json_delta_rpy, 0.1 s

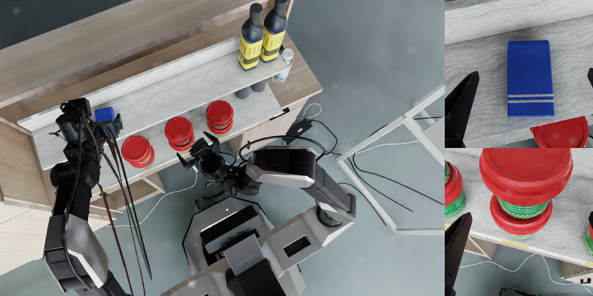R 387 -34 225, 90 19 -38, 21 -98 0, 105. L 530 170 366, 74 -20 -64, -26 -97 1, 99. Camera 99 14 1117, 25 -14 -96, -48 -88 0

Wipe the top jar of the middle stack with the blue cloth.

{"right": {"grip": 1.00}, "left": {"position": {"x": -0.5, "y": -0.6, "z": -0.2}, "rotation": {"roll": 0.1, "pitch": 0.3, "yaw": -0.1}, "grip": 0.94}}
